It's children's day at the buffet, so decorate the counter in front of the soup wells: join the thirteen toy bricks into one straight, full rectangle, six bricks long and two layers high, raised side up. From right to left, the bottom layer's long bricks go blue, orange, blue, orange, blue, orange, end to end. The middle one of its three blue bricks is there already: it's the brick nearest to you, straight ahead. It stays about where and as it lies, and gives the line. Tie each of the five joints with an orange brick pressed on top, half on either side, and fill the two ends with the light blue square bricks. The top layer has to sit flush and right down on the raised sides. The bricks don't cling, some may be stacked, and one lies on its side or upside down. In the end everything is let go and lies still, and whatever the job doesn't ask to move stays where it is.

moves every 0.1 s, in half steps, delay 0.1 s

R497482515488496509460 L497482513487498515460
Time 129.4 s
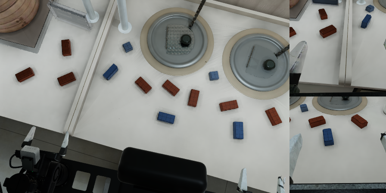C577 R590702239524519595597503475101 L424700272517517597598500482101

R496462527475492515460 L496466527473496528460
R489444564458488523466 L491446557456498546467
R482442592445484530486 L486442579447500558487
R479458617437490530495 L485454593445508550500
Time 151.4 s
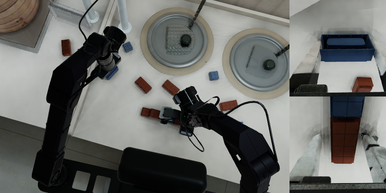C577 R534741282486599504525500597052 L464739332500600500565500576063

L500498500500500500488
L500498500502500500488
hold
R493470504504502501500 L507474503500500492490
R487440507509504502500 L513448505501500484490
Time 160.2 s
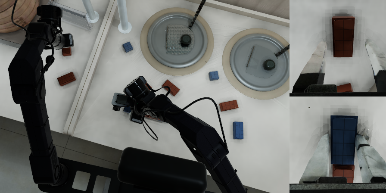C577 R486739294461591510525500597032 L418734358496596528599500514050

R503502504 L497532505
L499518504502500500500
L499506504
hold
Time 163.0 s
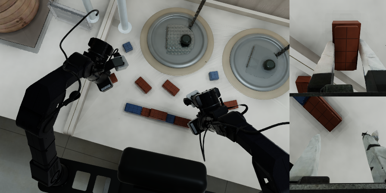C577 R548725281486598517589505545053 L468728317522597509539500408031

R661500471494560493500 L606502402499576496490
R645508472494554493500 L596508413499566496490
R631514473494552493500 L582514424499556496490
R598520480497540495500 L562520444500540498490
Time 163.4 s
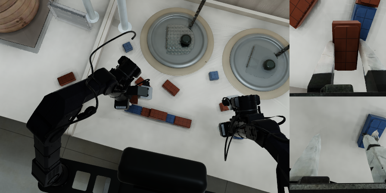C577 R575726276497599514599502512053 L487729300526597497490500401031

R574526483497530496500 L547520460500528498490
R541522491500516498500 L530516477500514498490
R518518498500506500500 L516512490
R504512501 L507506496
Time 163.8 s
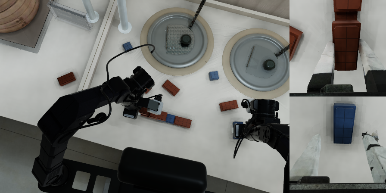C577 R587730274501599514600499495053 L494732293526596493474500404031

R502506500 L504502497
hold
hold
L501502496
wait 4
R500518498498500500495 L502504498
R499534496496500501495 L503510495
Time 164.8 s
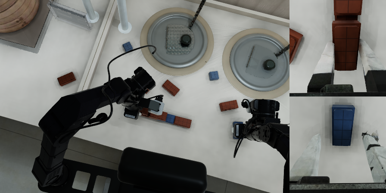C577 R587731274501599514600500495052 L495732293526596493473500404031

R499544496 L505510495
R500544498 L503510493
R500532502500500500500 L502504498500500498490
R500520502 L502502500
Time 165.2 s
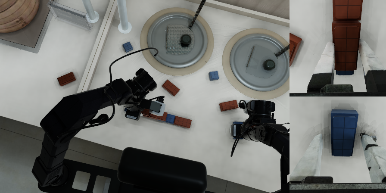C577 R587738274501599513600500495049 L496734292527596493473500404031

R500508502
hold
hold
hold
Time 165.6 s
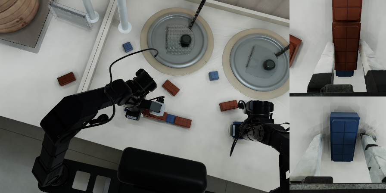C577 R587740275501599513600500495049 L497734292528596493473500404031

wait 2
L496498501
L494498501500498500490
L496500501
L496500501
L498502500
hold
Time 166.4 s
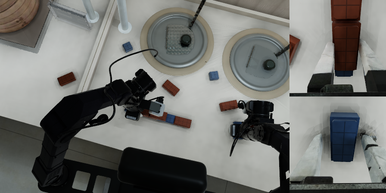C577 R587740275501599513600500495049 L496735292527596493474500404031

L498504500
L498508500
L498508500
L498506500
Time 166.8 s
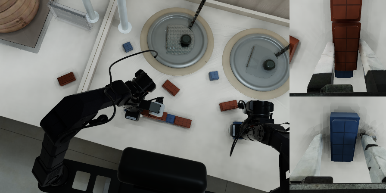C577 R587740275501599513600500495049 L496735292528596493474500404031

L498504502
hold
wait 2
R500500500502500500470 L498502500500500502518
R500500500502500500470 L498502500500500502518
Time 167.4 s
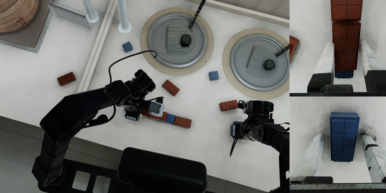C577 R587740275501599513600500495043 L496735292528596493474501403033

R500498500500500500483 L500502500500500500512
R500498500500500500488
R500498502502500500488
R500500500500500500488
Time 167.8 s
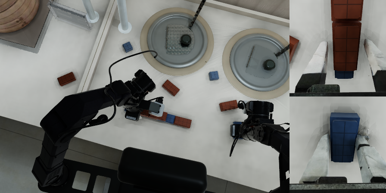C577 R587740275501599514600500495032 L496736292528596493474501403048

R491478504502492500490 L502472508502500500500
R482456510504482499490 L505446513504500497500
R457452517504454499490 L508422537512510498500
R436460517502430500490 L508408558516520501500
R417476513498416502490 L507440584523536512500
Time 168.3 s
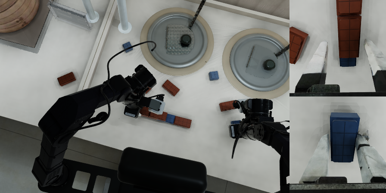C577 R583735276499599513599499517032 L496727295526596494468503405048

R408486511496408503490 L511474602529552521500
R406498509498406500490 L509524592523550524500
R405508505498406500490 L506548578517544521500
R411518502496416501490 L500550549511528514500
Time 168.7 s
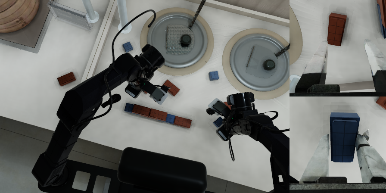C577 R568732278492599510570499572031 L497723313513599505437512423048

R416524501496426503490 L499546525506514507500
R432532498496446503490 L502528508504508501500
R444536495498462500490 L503514505
R463528499500480500490 L500506502
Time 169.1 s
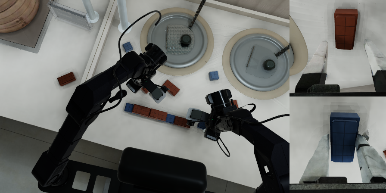C577 R555735278487599504531500595031 L497731318509599508429512431048

R478520501500492500490
R490510500
R496506499
hold
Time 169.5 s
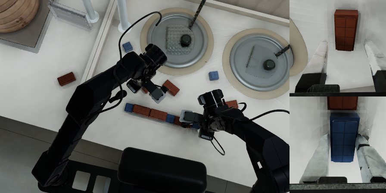C577 R551738278487599503526500597031 L497732318509599508429512431048

hold
R496508499 L498516500
R493512497 L497532496498500500500
R495512495 L497542496
R495510495 L500540500
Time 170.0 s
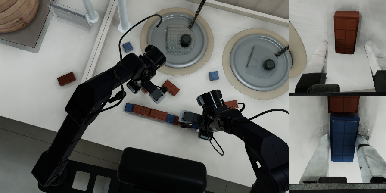C577 R550739278487599504525500597032 L497735318509599509429513431048

R498506498 L502530502
R498504500 L502520500500500500500
L502508500
hold
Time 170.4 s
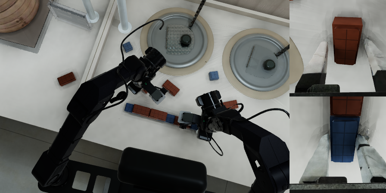C577 R550740278487599503525500597032 L497740318509599509429513431048

hold
hold
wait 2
R500500500500500500523 L502500500500500500471
R500500500500500500523 L502500500500500500471
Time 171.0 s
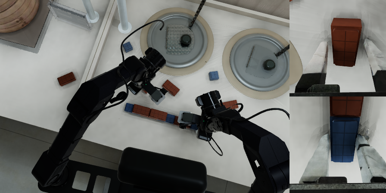C577 R550740278487599503525500597034 L497740318509599509429512431042

R500500500500500500516 L502500500500500500484
L500500500500500500487
L500500500500500500487
L500500500500500500487
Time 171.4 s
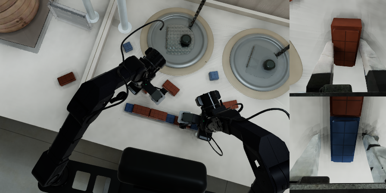C577 R550740278487599503525500597053 L497740318509599509429512431033

hold
R504474509502500502500 L496470499502498498490
R508448519504502501500 L492440500502496498490
R538426537506492501500 L458416482502482498490
R566418554506482499500 L428410468502468498490
R602438569502474498500 L390446441496454503490
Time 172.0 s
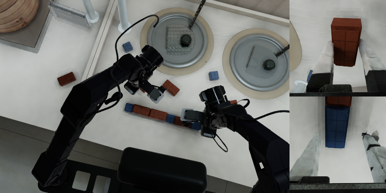C577 R553732281488599503518500598053 L493730316509599510435513425033

R620462577498466498500 L375486428495446505490
R620498567494468499500 L392532424493452508490
R608522557492472502500 L416558430493458508490
R577540535495480503500 L462566453495474505490
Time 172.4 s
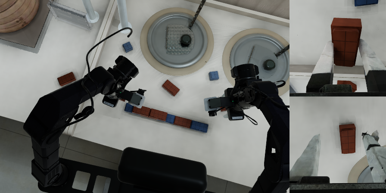C577 R572724294488599500489498599053 L472728304504599510465511407033

R552548524496488503500 L492562469498488502490
R526536509496494501500 L512540489
R509524504 L513522495502498498490
R503510504 L506508499
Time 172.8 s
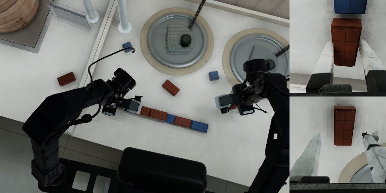C577 R580730298487599497480501598053 L471738299503599510474510404033

R502504502
hold
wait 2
R500516498500498502495 L501506496502500502490
R497532495498498502495 L503510493
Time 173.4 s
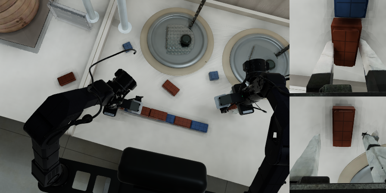C577 R580732298487599497480500598052 L471738299503599511475511404033

R498542492 L503512493
R499544494 L504510497
R498532498 L502506500
R498520500500500500500 L502502500502500500490
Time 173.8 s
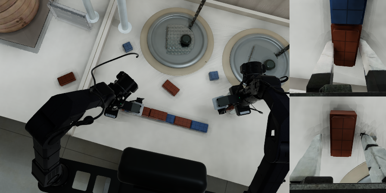C577 R579738298487599497479500598049 L472740299503599511475511404033

R498508502
hold
hold
hold
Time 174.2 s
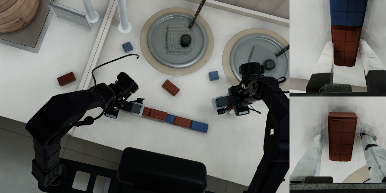C577 R579740299487599497479500598049 L472740299503599512475512404033

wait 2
R500500498500500500470 L498500500500500502522
R500500498500500502470 L498500500500500502522
R500498500500500502483 L500500500500500500516
R500498500500500500488
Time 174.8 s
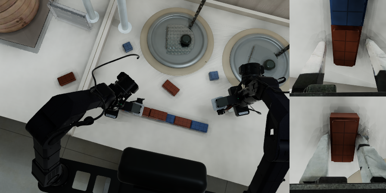C577 R579740298486599497479500598031 L472740299503599512475512404053

R500500500500500500488
R500500500500500500488
hold
R487476499502500500490 L491474508502496498500
R475454499 L485448515504492497500
R436442487504510499490 L444436536499478496500
